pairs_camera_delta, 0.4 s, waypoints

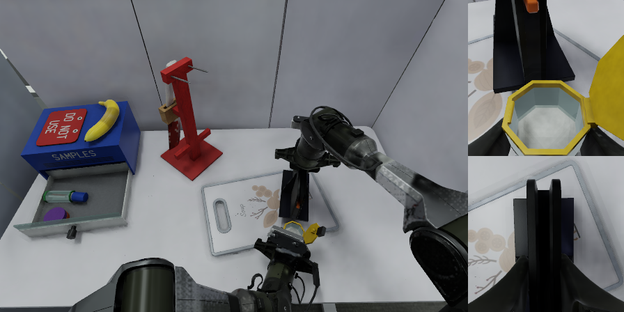R 176 32 668, 7 39 92, 98 14 -14, 20. L 147 207 656, 38 -33 86, 91 32 -28, 51. Camera 699, -2 -63 -78

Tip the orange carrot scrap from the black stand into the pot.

R: position x=-5 y=+18 z=-20 rotation rx=+6.8 ry=+0.8 rz=-1.0 grip=-20 | L: position x=+0 y=+0 z=+0 rotation rx=-0.1 ry=+0.0 rz=-0.1 grip=-40
